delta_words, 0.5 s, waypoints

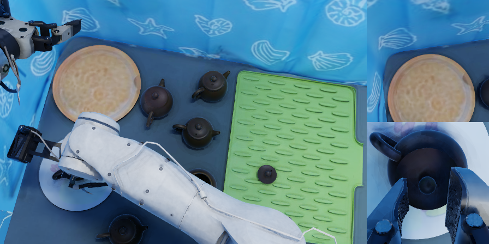R -250 844 179, -41 90 11, 26 0 96, 30. L -240 585 380, 30 50 81, 95 -5 -32, 120. Camera 920, 0 95 30, 100 0 0

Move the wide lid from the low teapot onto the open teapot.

R down 1 tipaway 0 close 20 L right 0 tipaway 0
